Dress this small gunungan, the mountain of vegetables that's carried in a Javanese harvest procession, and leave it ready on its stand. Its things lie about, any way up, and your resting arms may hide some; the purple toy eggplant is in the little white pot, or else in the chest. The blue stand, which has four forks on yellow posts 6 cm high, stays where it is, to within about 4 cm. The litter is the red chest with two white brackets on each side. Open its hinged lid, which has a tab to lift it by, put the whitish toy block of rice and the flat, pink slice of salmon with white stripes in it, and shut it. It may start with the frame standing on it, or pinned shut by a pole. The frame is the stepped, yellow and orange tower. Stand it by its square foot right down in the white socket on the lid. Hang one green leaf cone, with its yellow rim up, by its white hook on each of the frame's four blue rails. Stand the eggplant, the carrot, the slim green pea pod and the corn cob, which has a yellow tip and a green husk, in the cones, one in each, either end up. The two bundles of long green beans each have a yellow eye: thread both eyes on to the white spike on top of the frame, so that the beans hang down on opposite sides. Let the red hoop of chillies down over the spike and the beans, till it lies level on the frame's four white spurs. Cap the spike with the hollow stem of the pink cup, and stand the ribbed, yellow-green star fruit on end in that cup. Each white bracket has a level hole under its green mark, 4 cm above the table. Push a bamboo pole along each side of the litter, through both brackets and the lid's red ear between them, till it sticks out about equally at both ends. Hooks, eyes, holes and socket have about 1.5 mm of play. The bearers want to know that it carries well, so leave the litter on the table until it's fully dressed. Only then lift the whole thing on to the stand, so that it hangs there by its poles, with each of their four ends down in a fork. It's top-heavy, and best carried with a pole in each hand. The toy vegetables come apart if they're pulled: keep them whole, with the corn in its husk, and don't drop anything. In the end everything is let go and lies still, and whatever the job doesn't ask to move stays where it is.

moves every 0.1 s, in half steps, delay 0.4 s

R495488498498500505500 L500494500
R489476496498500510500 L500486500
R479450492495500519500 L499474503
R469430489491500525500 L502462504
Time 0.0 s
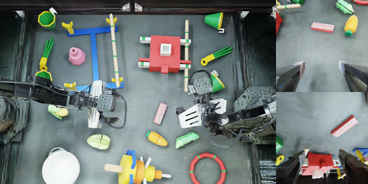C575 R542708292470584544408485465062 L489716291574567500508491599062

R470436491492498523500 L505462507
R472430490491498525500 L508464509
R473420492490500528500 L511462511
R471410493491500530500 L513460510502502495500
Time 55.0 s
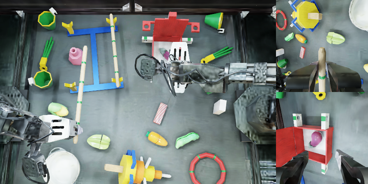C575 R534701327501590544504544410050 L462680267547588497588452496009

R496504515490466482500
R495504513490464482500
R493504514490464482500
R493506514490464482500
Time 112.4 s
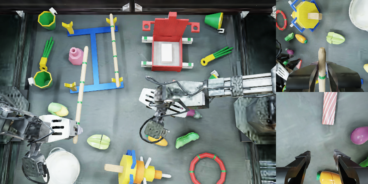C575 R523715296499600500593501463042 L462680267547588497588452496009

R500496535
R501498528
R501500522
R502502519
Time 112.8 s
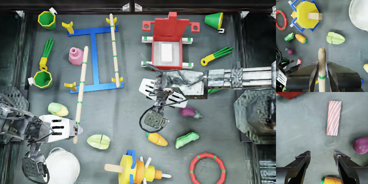C575 R523714301499600501593501463042 L462680267547588497588452496009

R503502516
R503502516
R503504516
R502504514
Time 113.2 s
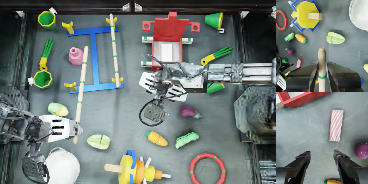C575 R522713305498600501593502463042 L462680267547588497588452496009

R500504511
R501506508
R502506506
R504508505
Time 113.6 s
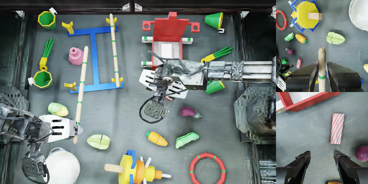C575 R523713308498600501593502463042 L462680267547588497588452496009

R504508505
R504508505
R504508505
R504508505
R504508505
R503508503
R503506501
R503504501
R501504502
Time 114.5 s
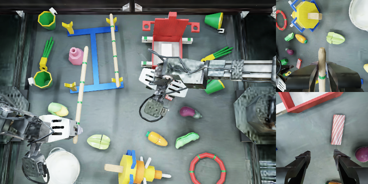C575 R523713308498600501593502463042 L462680267547588497588452496009

R501504502
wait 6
R508504503
R518508506
R540516511
R555522516
R542514512
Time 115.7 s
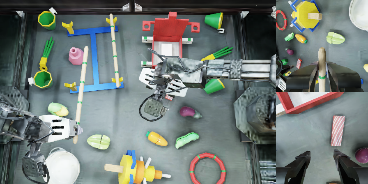C575 R523713309499600500593501463042 L462680267547588497588452496009

R534520509
R532528504500502500500
R532530504
R522520501
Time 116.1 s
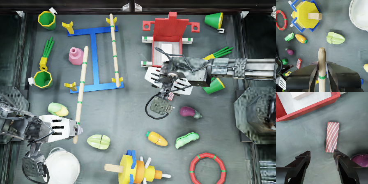C575 R528716311499600500593501463042 L462680267547588497588452496009

R515520500
R513520499
R513522499
R514524498
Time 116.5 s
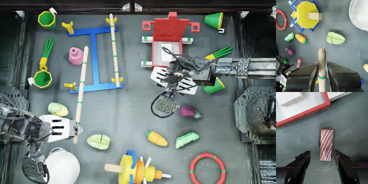C575 R532721312499600500592501462042 L462680267547588497588452496009

R512522497
R514520496
R514518496
R512520497
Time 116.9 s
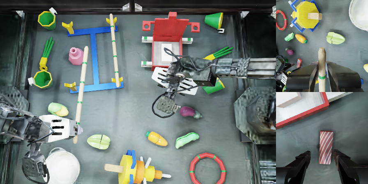C575 R533723313498600501592502462042 L462680267547588497588452496009

R512518497
R512514497
R514510496
R514510496
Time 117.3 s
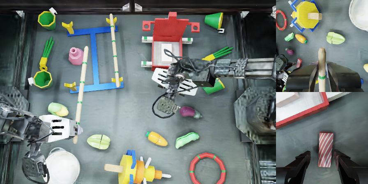C575 R533725313498600501592502462042 L462680267547588497588452496009

R512508497
R512506497
R512506497
R512506497
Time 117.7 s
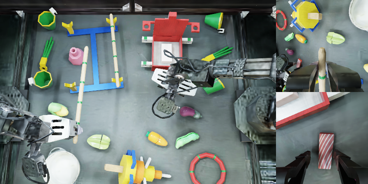C575 R533726313498600501592502462042 L462680267547588497588452496009

R512506497
R512506497
R509506496
R506504498
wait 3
R500500500500500500460
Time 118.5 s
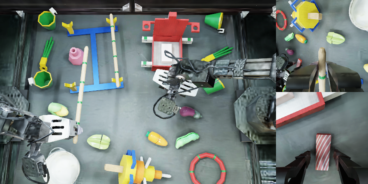C575 R534727312499600500592501462042 L462680267547588497588452496009

R500500500500500500460
R500500500500500500473
R500500500500500500475
R500500500500500500475
R498500501500500500475
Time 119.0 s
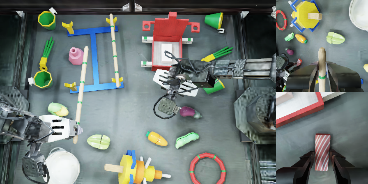C575 R534727312499600500592501462026 L462680267547588497588452496009

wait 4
R500480500
R500460500
R496442502
R490432502
R488450503
R490472502
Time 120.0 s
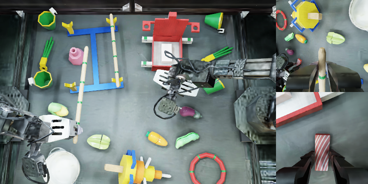C575 R536726312501600500592499462026 L462680267547588497588452496009

R490484502
R491486504
R490486502
R490486502
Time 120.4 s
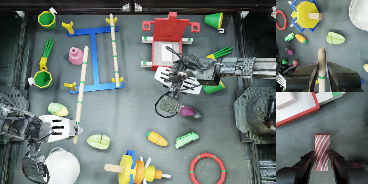C575 R536719312501600500592499462026 L462680267547588497588452496009

R490488502
R490488502
R490488502
R490488502
R490488502
R492490501
R494494502
R498496501
hold
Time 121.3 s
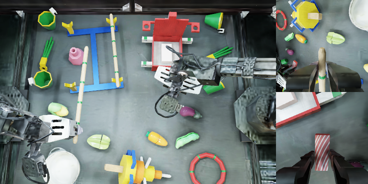C575 R535718312500600500592500462026 L462680267547588497588452496009

hold
R495456513498490505490
R490414526497478508490
R492420553498478505490
R499448570503484501490
R503470579506486498490
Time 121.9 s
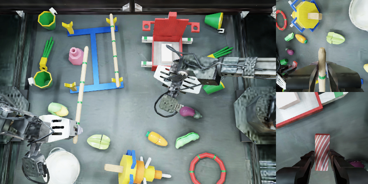C575 R534716312499600500593501464026 L462680267547588497588452496009

R500488581500484496490
R498506581495484493490
R496514578493486494490
R496512552496492495490
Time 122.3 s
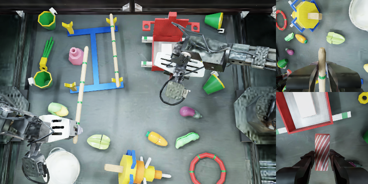C575 R533704323496600501597504476026 L462680267547588497588452496009

R493516540499492498490
R488518533502488499490
R489520535502490499490
R492518532502492499490
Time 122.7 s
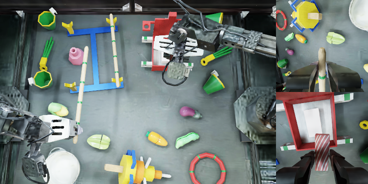C575 R533704337499600498599500485026 L462680267547588497588452496009

R493514529502492499490
R494512522502494499490
R495510519502496499490
R496508517
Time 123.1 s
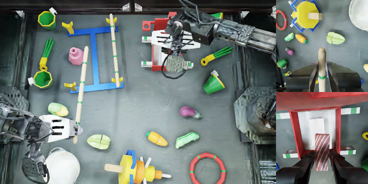C575 R531706342499600499600500491026 L462680267547588497588452496009

R496510515502496499490
R497510514502494499490
R497508514
R498508512
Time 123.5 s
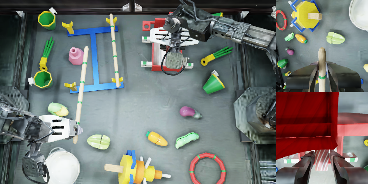C575 R530708344499600500600501494026 L462680267547588497588452496009

R499506509
R501504506
R501504506
R500504504
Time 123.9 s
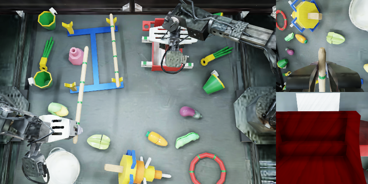C575 R529708346499600501600501496026 L462680267547588497588452496009

R500504504
R502504504
R502504504
R501504502
R501504502
R502504504
R501504502
R502504504
R501504502
R502510504
R502514504
R501526502
R503534501
R506534499
R508530499
R509528496
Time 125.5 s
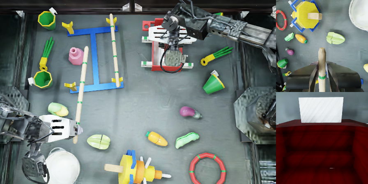C575 R528709347498600501600502496026 L462680267547588497588452496009

R509526496
R509526496
R507524497
R509520496
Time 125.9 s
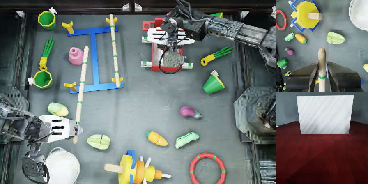C575 R528713347498600502600502496026 L462680267547588497588452496009

R509520496
R509520496
R507518497
R509516496
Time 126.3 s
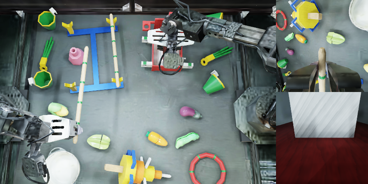C575 R528715348498600502600502496026 L462680267547588497588452496009

R509514496
R509512496
R509512496
R509512496
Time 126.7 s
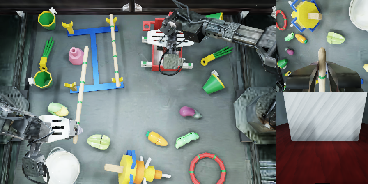C575 R528716348498600502600502496026 L462680267547588497588452496009

R509512496
R509512496
R509512496
R507508497
R507508497
R506506498
R506506498
R506506498
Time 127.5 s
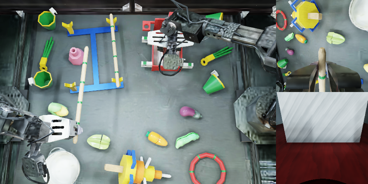C575 R528717347499600501600501496026 L462680267547588497588452496009

R504506498
R506506498
R506506498
R506506498
R506506498
R506506498
R504504498
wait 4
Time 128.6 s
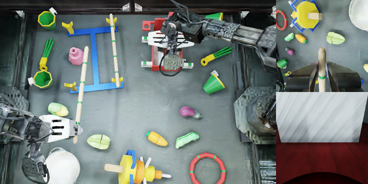C575 R529717347499600501600501497026 L462680267547588497588452496009

R500500500500500500514
R500500500500500500510
R500500500500500500508
hold
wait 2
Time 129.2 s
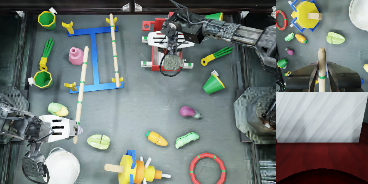C575 R529718347500600501600501497035 L462680267547588497588452496009

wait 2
R500496500
R500492500
R498478501
R498464501
R495448504
R492436506
R492434506502500506500
